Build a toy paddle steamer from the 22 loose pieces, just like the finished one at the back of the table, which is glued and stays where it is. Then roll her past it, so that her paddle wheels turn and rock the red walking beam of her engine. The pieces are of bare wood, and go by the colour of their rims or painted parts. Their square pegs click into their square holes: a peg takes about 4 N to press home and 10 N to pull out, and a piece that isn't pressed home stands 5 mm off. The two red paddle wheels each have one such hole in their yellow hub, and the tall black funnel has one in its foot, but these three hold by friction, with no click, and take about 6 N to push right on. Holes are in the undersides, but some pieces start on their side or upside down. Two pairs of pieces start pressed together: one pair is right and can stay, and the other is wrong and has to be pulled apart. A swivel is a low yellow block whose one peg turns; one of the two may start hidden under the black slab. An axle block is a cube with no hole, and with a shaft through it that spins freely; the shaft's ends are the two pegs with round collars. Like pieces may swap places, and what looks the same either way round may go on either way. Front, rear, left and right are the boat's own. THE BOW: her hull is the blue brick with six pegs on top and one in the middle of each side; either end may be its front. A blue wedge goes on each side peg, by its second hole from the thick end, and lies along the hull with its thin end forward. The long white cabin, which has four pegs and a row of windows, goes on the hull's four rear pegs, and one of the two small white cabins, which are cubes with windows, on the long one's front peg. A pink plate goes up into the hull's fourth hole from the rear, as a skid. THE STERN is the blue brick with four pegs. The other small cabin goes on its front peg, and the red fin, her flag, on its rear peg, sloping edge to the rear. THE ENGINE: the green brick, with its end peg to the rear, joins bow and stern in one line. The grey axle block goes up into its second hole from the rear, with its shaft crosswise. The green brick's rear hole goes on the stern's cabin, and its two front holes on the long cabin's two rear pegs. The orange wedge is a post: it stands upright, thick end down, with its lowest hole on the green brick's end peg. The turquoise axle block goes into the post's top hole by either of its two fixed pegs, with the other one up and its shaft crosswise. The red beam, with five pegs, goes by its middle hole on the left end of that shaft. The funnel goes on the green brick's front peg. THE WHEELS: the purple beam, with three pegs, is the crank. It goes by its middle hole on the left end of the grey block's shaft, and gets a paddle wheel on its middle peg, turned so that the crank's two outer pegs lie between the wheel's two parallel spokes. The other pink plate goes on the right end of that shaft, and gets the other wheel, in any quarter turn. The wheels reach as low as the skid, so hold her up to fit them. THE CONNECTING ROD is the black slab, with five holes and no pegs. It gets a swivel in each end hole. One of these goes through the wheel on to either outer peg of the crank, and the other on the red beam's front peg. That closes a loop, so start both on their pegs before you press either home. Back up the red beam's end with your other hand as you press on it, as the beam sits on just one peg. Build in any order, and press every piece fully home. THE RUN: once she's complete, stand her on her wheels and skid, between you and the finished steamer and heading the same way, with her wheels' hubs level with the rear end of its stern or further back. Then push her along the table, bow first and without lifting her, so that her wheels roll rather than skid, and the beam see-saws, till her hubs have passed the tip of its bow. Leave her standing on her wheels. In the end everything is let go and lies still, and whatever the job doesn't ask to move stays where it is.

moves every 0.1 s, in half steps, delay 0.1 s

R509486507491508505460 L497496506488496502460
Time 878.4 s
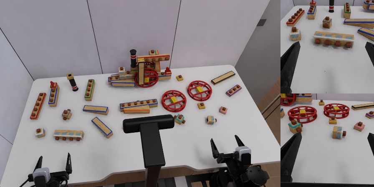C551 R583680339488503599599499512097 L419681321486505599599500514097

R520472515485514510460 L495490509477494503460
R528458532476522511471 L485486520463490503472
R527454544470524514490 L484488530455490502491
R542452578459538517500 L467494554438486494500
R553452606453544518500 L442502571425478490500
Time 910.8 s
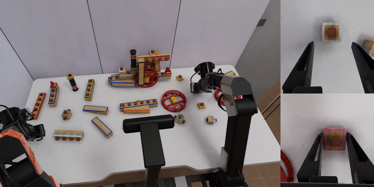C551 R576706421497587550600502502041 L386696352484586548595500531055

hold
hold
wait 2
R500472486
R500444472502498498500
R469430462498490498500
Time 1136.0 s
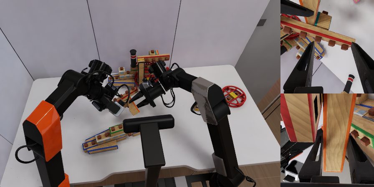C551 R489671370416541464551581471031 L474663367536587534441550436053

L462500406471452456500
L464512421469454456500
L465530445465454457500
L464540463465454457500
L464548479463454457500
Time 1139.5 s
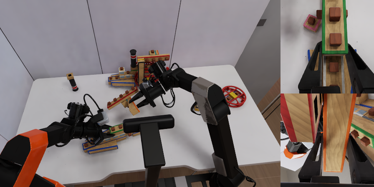C551 R489671370416541464551581471031 L472690349572564527534501406031

L500500500500500500470
L502480502
L502462502502500500490
L502454502
L502448502506500497490
L505456507509502495490
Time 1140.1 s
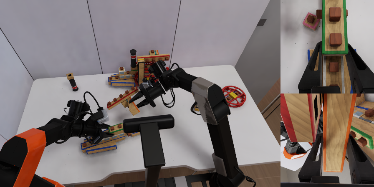C551 R489671370416541464551581471031 L471687348570567525535498406031

L505468509511502493490
L505478505509502495490
L503480504508502497490
L503480504508502497490
L503480504509500495490
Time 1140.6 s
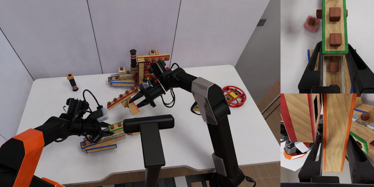C551 R489671370416541464551581471031 L471685349570566525535498406031

L503484504509502495490
L502490502
hold
hold
hold
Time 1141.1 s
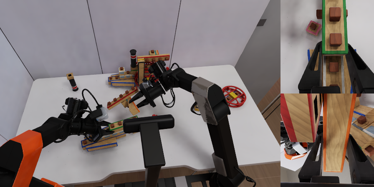C551 R489671370416541464551581471031 L472682349572564527534501406031

R516500520500506500490 L512492504500512502490
R529500540500512500490 L521486507499524504490
R550498565500520500490 L537478511497536504490
R559496574500524500490 L545478510494544503490
R556496566500520502490 L548480506492544501490
R546496550502516502490 L542488505492540501490
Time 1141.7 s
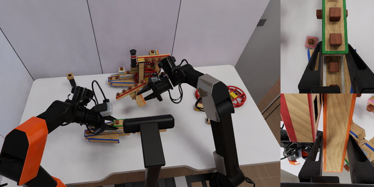C551 R499671383412541476547581464031 L478675350576565508507504400031

R528498530500510500490 L528516502490526501490
R518496518502506500490 L516540502490512501490
R507498507 L504538499492504503490
R503496504 L503520494494502501490
R500496502 L503506496
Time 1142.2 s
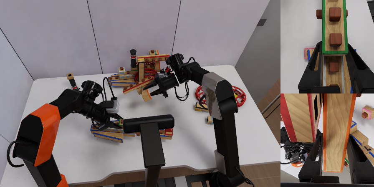C551 R504672388411541482545580461031 L483677350576565495492502400031

L503504496
L503504494
L503504494
L501504496
L500504498
hold
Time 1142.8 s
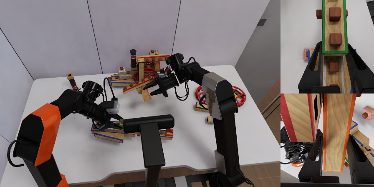C551 R504671389411541482545581462031 L483677350576565494491501400031

hold
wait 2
L517504512
L533506526
L542508536
L540512535
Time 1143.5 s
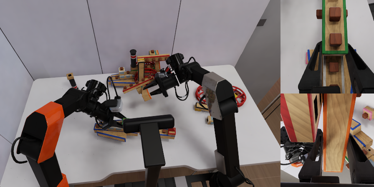C551 R504671389410541482545581462031 L487678353576564493491500400031

L536512533
L536510533
L534510531
L533510528
L529508526
